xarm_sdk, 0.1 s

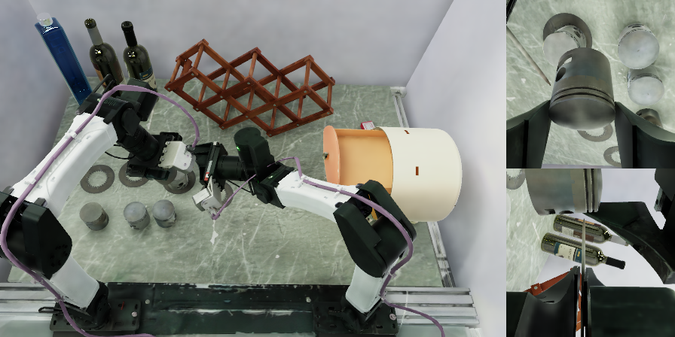R 341 97 204, 21 94 -28, -6 29 95, 2. L 314 181 184, 9 -35 -93, -96 22 -17, 57. Camera -150 -23 944, 52 -3 -85, 0 -100 4
right.set_servo_cartesian([341.3, 96.5, 204.4, 106.1, 6.5, 169.4])
right.set_gripper_position(21)
left.set_servo_cartesian([313.9, 180.6, 184.3, -169.5, -18.4, -106.1])
left.set_gripper_position(564)

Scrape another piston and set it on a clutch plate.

right.set_servo_cartesian([341.3, 96.5, 204.4, 106.2, 6.6, 169.3])
right.set_gripper_position(0)
left.set_servo_cartesian([313.1, 179.3, 182.5, -169.7, -18.4, -106.5])
left.set_gripper_position(160)
